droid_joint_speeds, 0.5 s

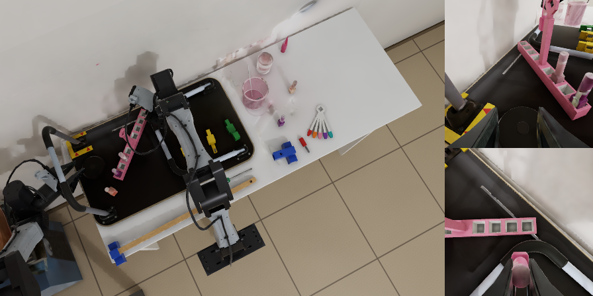R joints -3 117 100 -48 -24 -42, 492 -212 136, 42 38 -82, 69 -73 1, 14. L joints -4 115 56 30 57 24, 441 74 99, 41 -87 -26, -91 -42 0, 36. Camera 15 -224 1249, 23 -12 -97, -45 -89 0

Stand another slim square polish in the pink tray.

[0.13, 0.14, 0.22, -0.05, 0.03, 0.10, 1.00, 0.00, 0.00, 0.00, 0.00, 0.00, 0.00, 0.63]
